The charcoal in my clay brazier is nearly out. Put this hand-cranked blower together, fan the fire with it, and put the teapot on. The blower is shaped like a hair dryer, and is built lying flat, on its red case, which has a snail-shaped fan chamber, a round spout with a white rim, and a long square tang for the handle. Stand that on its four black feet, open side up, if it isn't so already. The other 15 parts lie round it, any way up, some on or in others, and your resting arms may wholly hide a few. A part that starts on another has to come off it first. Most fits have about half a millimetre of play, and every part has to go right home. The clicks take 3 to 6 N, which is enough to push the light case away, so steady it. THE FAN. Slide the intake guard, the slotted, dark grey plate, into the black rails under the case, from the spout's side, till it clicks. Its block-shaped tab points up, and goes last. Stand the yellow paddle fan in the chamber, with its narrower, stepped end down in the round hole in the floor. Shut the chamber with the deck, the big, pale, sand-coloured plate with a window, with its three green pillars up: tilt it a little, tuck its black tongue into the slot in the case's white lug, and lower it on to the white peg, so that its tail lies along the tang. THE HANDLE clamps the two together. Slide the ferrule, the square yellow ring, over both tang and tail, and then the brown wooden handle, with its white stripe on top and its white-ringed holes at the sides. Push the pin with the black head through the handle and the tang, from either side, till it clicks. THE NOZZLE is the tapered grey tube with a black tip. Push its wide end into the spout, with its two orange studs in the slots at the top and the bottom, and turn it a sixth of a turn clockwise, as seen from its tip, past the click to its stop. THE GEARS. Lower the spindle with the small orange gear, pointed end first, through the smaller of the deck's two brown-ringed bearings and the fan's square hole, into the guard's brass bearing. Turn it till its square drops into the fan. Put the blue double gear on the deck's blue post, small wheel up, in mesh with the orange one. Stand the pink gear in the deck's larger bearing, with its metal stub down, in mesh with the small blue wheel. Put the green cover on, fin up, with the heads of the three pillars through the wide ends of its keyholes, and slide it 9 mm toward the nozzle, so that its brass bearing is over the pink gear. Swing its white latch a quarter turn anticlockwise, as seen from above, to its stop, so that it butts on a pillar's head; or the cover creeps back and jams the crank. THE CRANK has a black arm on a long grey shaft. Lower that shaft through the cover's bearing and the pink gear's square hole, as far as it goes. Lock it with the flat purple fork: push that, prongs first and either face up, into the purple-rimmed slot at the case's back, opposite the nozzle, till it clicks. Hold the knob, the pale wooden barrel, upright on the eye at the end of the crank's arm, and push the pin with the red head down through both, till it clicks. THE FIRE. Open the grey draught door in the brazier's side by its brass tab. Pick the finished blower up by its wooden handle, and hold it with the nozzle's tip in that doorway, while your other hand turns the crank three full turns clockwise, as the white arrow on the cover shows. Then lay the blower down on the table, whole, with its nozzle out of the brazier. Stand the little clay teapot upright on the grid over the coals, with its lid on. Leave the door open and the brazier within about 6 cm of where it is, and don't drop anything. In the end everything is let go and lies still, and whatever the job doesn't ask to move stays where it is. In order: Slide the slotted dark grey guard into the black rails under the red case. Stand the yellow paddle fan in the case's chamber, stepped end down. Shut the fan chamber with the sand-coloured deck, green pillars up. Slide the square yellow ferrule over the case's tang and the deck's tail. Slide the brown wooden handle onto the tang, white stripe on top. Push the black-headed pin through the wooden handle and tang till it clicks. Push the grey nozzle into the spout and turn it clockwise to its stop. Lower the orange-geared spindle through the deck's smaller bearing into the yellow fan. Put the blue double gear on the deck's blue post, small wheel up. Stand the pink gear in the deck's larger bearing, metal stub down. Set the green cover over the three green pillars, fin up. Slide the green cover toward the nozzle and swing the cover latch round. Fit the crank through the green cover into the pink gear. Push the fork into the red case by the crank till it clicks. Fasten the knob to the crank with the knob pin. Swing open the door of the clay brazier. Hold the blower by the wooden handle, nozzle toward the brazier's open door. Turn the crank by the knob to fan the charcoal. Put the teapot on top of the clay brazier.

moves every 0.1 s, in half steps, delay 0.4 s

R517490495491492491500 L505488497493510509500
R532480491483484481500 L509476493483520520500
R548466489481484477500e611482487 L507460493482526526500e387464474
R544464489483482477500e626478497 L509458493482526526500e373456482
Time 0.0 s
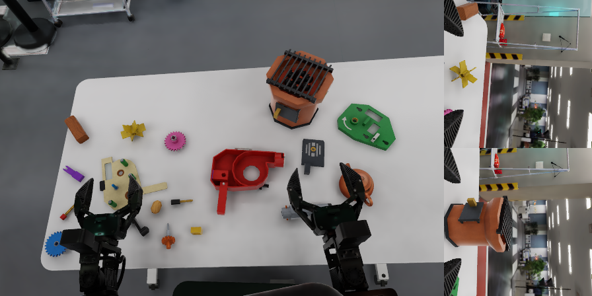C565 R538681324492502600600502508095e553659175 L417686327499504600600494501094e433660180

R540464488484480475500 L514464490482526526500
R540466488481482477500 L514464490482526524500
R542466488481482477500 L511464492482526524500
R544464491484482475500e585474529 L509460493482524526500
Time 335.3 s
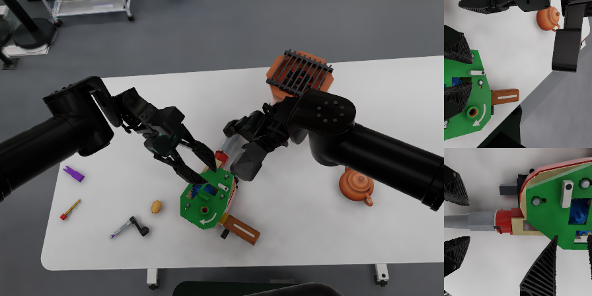C565 R491703346459587528428450548043e579623270 L478688316559571461445499416028e399606275

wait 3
R490516502500498502500 L509512493
R483528507 L518524489
R487528506 L517524484
R491526505 L514518486
R493522505 L514516488
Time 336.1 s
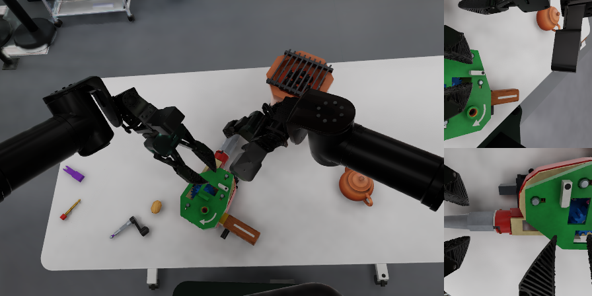C565 R490703346458586528428449548043e577623270 L478688316559571462446500416028e399607276

R491522503 L514514488
R495518503 L510512489
R496516501 L507510491
R495514503 L509510491
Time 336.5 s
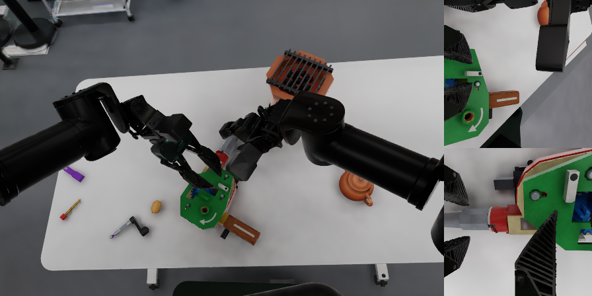C565 R488708348457586527428449548043e573625271 L481692314559571462446500416028e400608276

R493516503 L509510491
R495514503 L509510491
R500510500 L505506495
R500504498 L503502496
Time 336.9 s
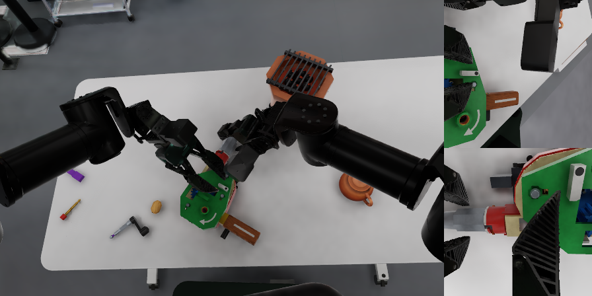C565 R486711348458586527428449548043e570626272 L483695312559571461446500416028e401609276

R500502498500500500460 L500500498498502500472
R500502500500500500460 L500500498498502500472
R502502500500500500463 L500500500500500500479
R502502500500500500468 L500498500500500500493
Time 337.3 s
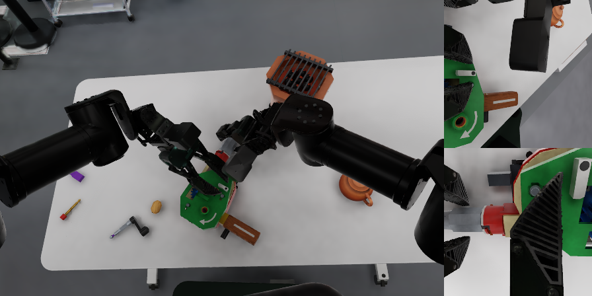C565 R486712349458586527428449548043e569626272 L484696312559571461445499416028e402610276

R502502500500500500468 L500498500500500500493
R502502500500500500468 L500498500500500500493
hold
hold
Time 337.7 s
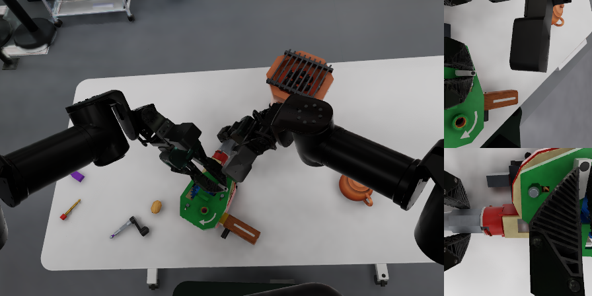C565 R486712349457586527428449548033e569626272 L484696311559571460445499417008e402610277

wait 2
L501500504
L505500509
L508500513
L510500512502500498493
L508498513
L508498513
L505500509502484498493
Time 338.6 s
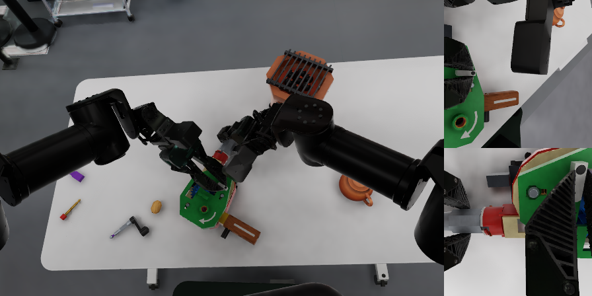C565 R486712349457586527428449548033e569626272 L485696312558571460445499417008e403610277

L501500504502468498493
L498498498500462500493
L496498497500462500493
L496498497500462500493
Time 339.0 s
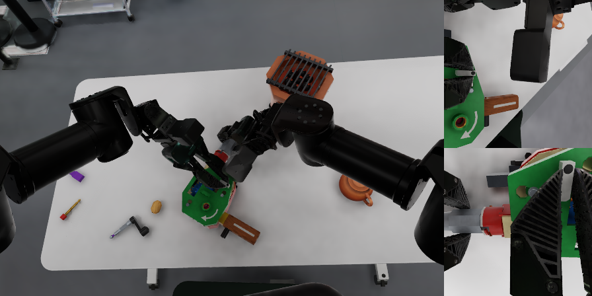C565 R486712349457586528428449548033e569626272 L486696314560571463448500415008e402610276

L498498498500462500493
L498498498502464500493
L498498498502464500493
L498498498500462500493
